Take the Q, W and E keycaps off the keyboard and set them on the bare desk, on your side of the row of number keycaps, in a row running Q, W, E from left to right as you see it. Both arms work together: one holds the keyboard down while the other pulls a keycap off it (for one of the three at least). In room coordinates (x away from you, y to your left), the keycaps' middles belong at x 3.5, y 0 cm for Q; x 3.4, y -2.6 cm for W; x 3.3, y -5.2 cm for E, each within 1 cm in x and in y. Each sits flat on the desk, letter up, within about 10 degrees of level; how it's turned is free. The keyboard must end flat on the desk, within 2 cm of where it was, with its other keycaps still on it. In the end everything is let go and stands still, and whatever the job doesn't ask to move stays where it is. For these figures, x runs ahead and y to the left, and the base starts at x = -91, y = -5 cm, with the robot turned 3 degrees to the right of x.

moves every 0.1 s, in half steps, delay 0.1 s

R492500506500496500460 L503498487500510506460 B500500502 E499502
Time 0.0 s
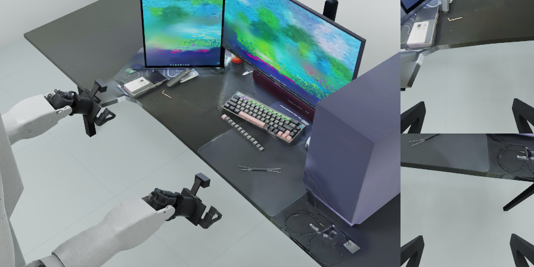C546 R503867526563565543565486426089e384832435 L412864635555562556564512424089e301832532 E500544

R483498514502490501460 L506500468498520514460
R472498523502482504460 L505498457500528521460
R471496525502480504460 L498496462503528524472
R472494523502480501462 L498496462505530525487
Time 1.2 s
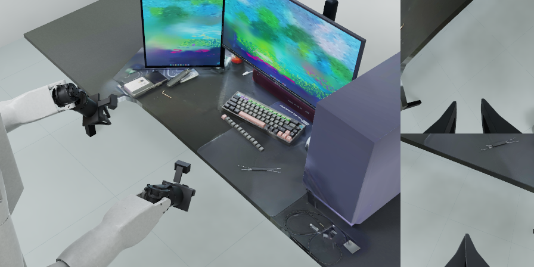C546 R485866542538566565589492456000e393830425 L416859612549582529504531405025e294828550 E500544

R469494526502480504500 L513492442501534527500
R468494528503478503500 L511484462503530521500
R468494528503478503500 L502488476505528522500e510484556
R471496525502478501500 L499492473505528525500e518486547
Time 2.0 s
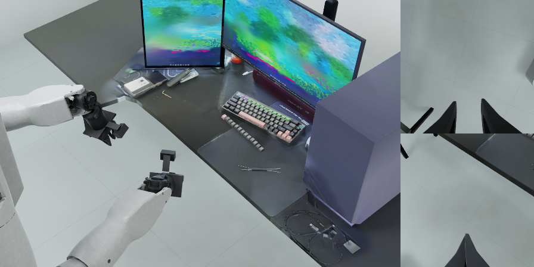C546 R472866555513566574599498484000e403827424 L421857587526596512449524417025e302824564 E500544

R487496512502490501500 L503496490501512511500
R480498514500488503500 L503504466497516513500
R478500513500488503500 L503502469500516513500e521500497
R485494511502490501500 L502498489502510510500e520504488
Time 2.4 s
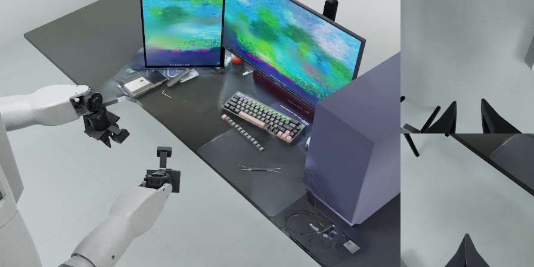C546 R468865558506565575600499492000e407827425 L422855583519598511438521424025e306824566 E500544

R491496508502492501500 L502502489499508507500
R492498503502494501500 L500504482498508509500
R490498505 L499504483498508509500
R488498505502494501500 L499502486501510508500e514502496
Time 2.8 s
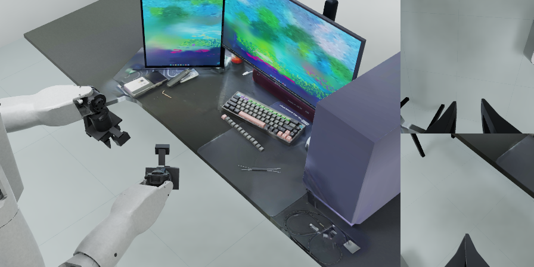C546 R467865560503565576600499496000e408826426 L423854581515598511432518429025e310824565 E500544

R488498505502494501500 L499502489501508508500e514502493
R493498502 L499504489498504506500
L498504496
L496506499
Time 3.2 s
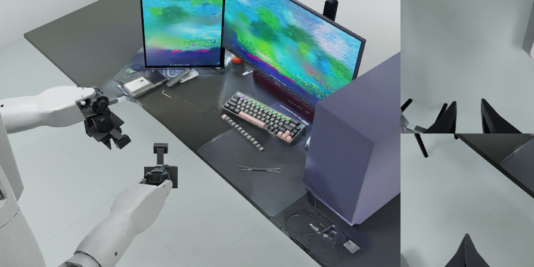C546 R465865561501564577600500499000e409826426 L423854580512599511428517432025e312824565 E500544

L494508498
L494508498
L494504498
L497504497
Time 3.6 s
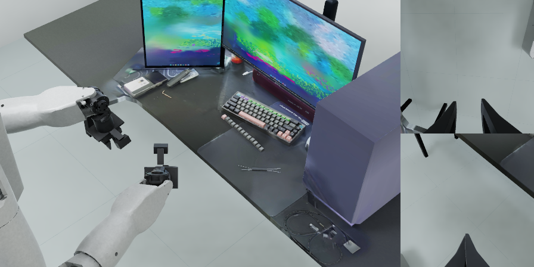C546 R466865561501564577600500499000e409826426 L423854580512599511428516432025e312824565 E500544

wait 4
B505500500
B510500500
B515499500
B518499500
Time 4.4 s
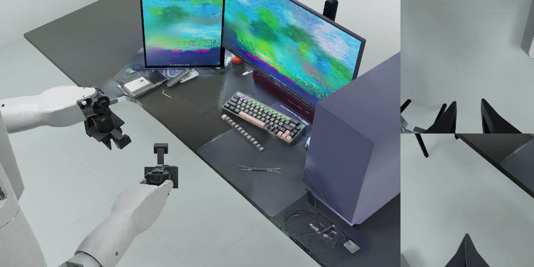C546 R466865561501564577600500499000e410826427 L424854580511599511428516432025e313824566 E500544

B520499500
B520498500
B520498500
B520498500
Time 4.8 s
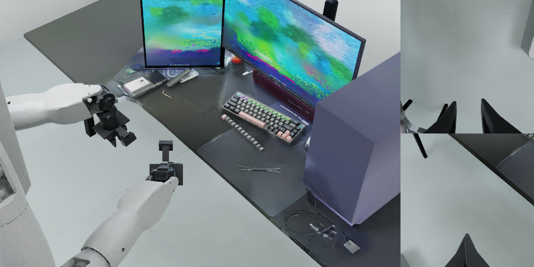C546 R470865565501564577600500499000e413826430 L427854583511599511428516432025e316824569 E500544

B520498500
B520498500
B520498500
B520498500
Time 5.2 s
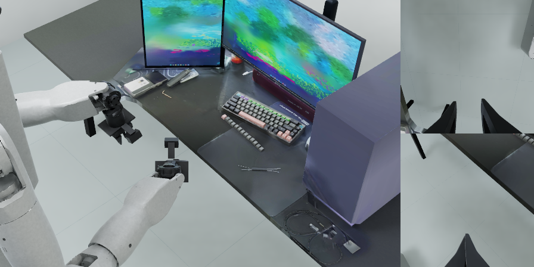C546 R474865568501564577600500499000e417826433 L432854586511599511428516432025e321824572 E500544

B519498500
B519498500
B519498500
B520498500
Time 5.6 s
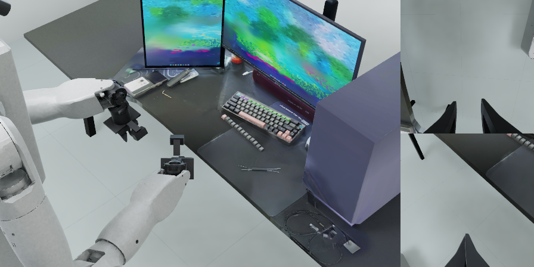C546 R478865571501564577600500499000e422826436 L436854589511599511428516432025e325824575 E500544

B520498500
B520498500
B520498500
B520498500
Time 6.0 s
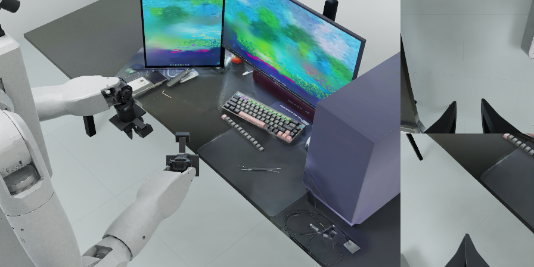C546 R482865574501564577600500499000e426826439 L440854593511599511428516432025e329824578 E500544

B520498500
B520498500
B519498500
B519498500
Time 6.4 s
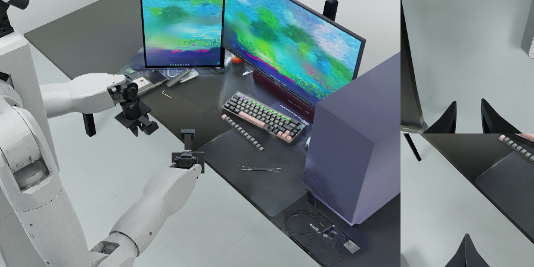C546 R486865577501564577600500499000e430826442 L444854596511599511428516432025e333824581 E500544

B519498500
B520498500
B520498500
B520498500
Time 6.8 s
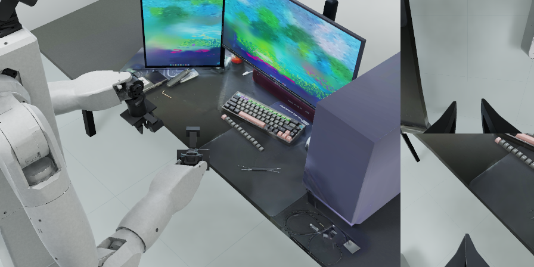C546 R490865580501564577600500499000e434826445 L448854599511599511428516432025e337824584 E500544

B520498500
B520498500
B520498500
B519498500
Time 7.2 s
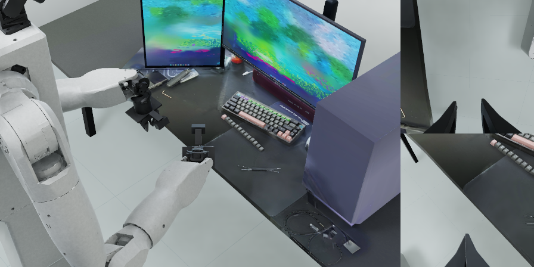C546 R494865583501564577600500499000e438826448 L452854602511599511428516432025e341824587 E500544

B519498500
B519498500
B520498500
B520498500
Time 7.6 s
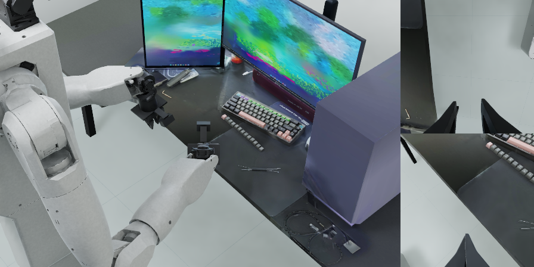C546 R498865586501564577600500499000e442826451 L456854605511599511428516432025e345824590 E500544

B520498500
B520498500
B520498500
B520498500
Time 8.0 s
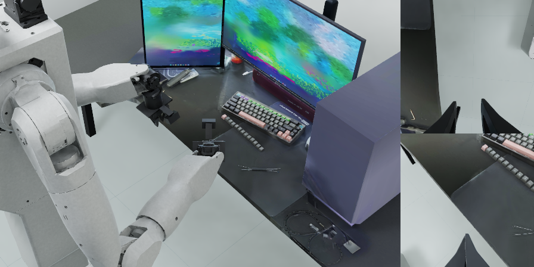C546 R502865589501564577600500499000e446826454 L460854608511599511428516432025e349824593 E500544

B520498500
B519498500
B519498500
B519498500
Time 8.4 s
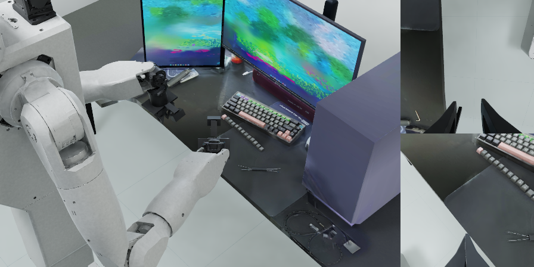C546 R506865592501564577600500499000e450826457 L464854611511599510428515432025e353824596 E500544

B520498500
B520498500
B520498500
B520498500
